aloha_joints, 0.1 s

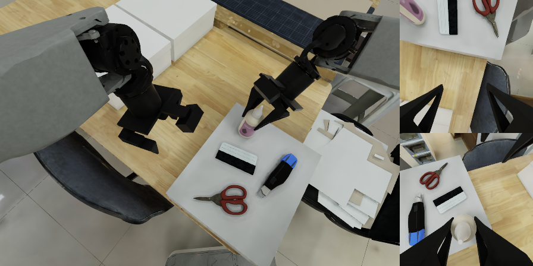R joints -56 -39 79 92 -15 -12 68, 495 -2 168, -31 53 -79, 87 49 -1, 39. L joints 43 58 -62 -106 -7 12 78, 471 200 169, -15 -26 -95, -87 48 0, 88. Camera 277 169 578, 42 -10 -90, -8 -99 8
[0.744, 1.011, -1.089, -1.847, -0.125, 0.209, 1.368, 0.97, -0.979, -0.680, 1.374, 1.598, -0.269, -0.202, 1.191, 0.44]

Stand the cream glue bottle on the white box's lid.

[0.744, 1.011, -1.089, -1.847, -0.125, 0.209, 1.368, 0.98, -0.977, -0.676, 1.378, 1.592, -0.264, -0.189, 1.185, 0.00]
